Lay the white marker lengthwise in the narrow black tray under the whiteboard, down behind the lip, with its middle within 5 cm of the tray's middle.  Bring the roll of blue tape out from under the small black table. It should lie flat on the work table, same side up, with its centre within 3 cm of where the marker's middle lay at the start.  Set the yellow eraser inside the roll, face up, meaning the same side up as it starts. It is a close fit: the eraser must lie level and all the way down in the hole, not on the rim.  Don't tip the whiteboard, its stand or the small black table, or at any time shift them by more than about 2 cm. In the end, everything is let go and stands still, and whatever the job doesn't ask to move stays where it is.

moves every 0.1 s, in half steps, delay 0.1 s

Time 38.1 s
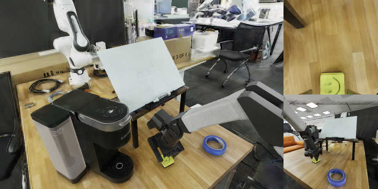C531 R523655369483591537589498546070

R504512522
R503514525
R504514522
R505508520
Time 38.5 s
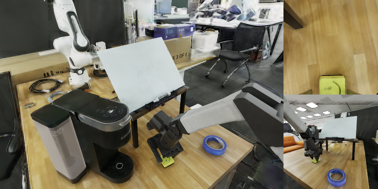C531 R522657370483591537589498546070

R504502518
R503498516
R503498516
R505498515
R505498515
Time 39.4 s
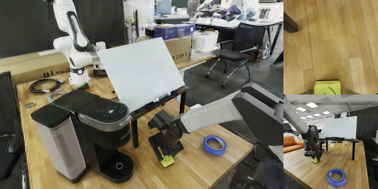C531 R523657373483591538589498545070

hold
hold
R499500498500502500469
R499500498500502500469
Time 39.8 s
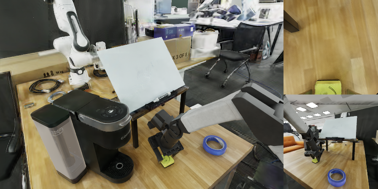C531 R523657373482591538589498546056

R502500499500502500484
R501502497500500500495
R502502499500500500494
R502502499500502500494
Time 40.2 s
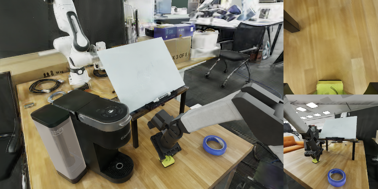C531 R523657373482591538589499546045

R503502496499500498504
R503502496
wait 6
R501476497
R501452497500502500500
R510414506503504501500
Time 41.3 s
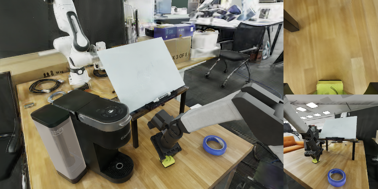C531 R524657371484592536589498546045

R517378518507508506500
R529376542512510512500
R541384564519514517500
R557412564518514514500
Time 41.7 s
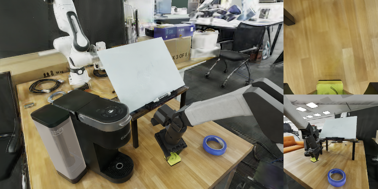C531 R530647373486592536591497542045

R573446547511512508500
R579470536508510503500
R579476531508508503500
R579472536509508505500
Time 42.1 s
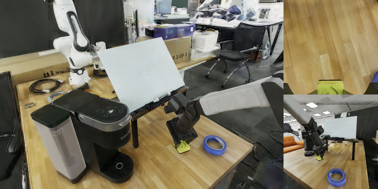C531 R543645379489592539594497533045

R578464539510508506500
R574462540511508506500
R574464540511508506500
R575468538511506506500
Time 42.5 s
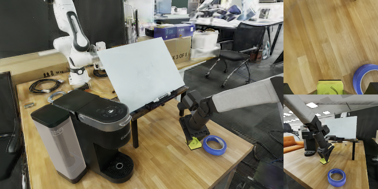C531 R557644385492591541596497526045

R577470537509506505500
R578474534509506505500
R573476532511506504500
R564478527511504504500
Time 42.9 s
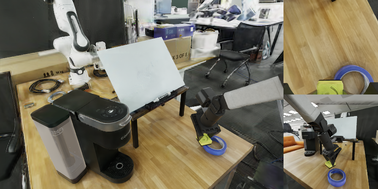C531 R569645389494590542598498520045

R540476519511500504500
R529480515511498504500
R525484510509498505500
R527486510508498503500
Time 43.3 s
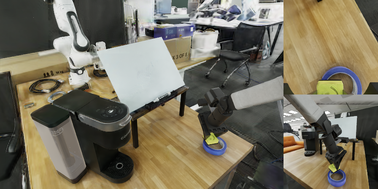C531 R576647391494590543598498518045

R525486510508500503500
R519484511508498503500
R512486507508498503500
R511488506508498503500
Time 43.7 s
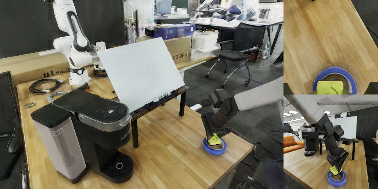C531 R580648392494590544599498517045

R512492503505498502500
R515492504505498502500
R514492507507498501500
R511492504505498502500
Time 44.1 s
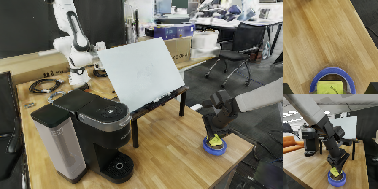C531 R581650392494589545599498517045

R506490504
R504486505
R504486505
R504486505
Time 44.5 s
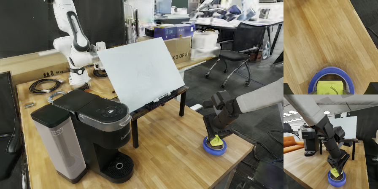C531 R582650392493589545599499517045

R504486505
R504486505
R500484504
R500484504
R498486505
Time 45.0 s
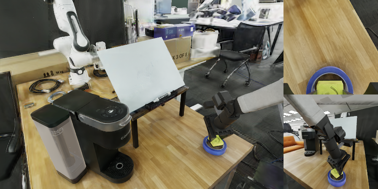C531 R582650392493589545598499518045

R499492503
hold
hold
hold
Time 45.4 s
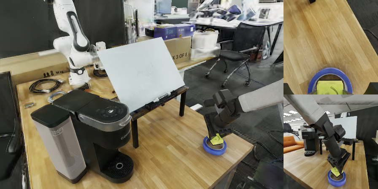C531 R582649392493588546598499518046

R500506496497500499500
R501512493
R502520490495500498500
R501528488492500497500
R501532488490500498500
R502538486489500496500
R502538486489500496500
R504544485488500497500
R503548483487500495500
R504552480485500496500
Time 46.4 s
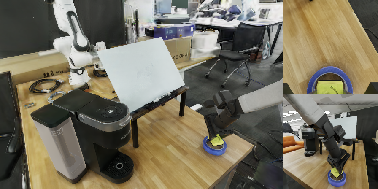C531 R582650392493589545598499518046

R504552480485500496500
R504552480485500496500
R503548483487500495500
R502542486488500497500
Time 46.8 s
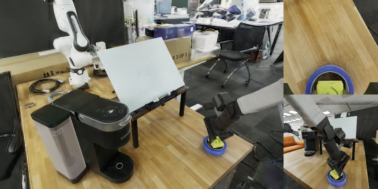C531 R583653391493590543598499518046

R502536486489500496500
R501534488489500496500
R501534488490500498500
R501534488490500498500
